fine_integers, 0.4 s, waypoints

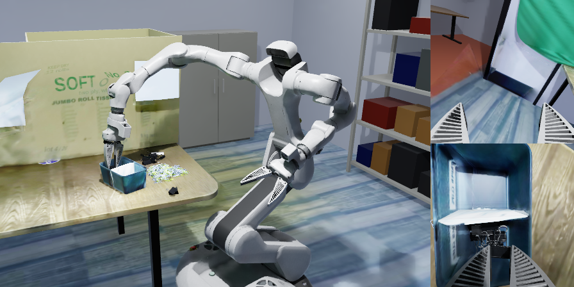R 454 -437 88, 21 3 -98, 97 14 21, 30. L 212 266 156, 93 2 -38, 14 -94 30, 119. Base. Camera 1107 1216 816, -56 -75 -34, -80 60 0
45418,-43663,8800,19610,22625,2468,2977,21246,26606,15596,24311,4385,16445,11904,0,0,0

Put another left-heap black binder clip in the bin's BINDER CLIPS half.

45764,-43121,7225,19696,22619,2571,4477,21233,26596,15598,24308,4389,16443,11904,-8,-2,4
